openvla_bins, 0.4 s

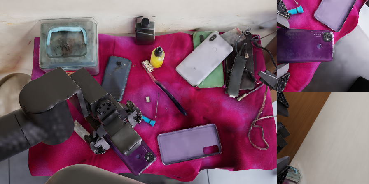R 232 -30 640, -85 -50 -14, 2 -29 96, 82. L -44 116 884, 22 47 85, -76 63 -15, 74. Camera 912, 0 -23 -97

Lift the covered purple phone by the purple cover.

128 128 128 128 128 128 255 143 138 121 116 140 117 184
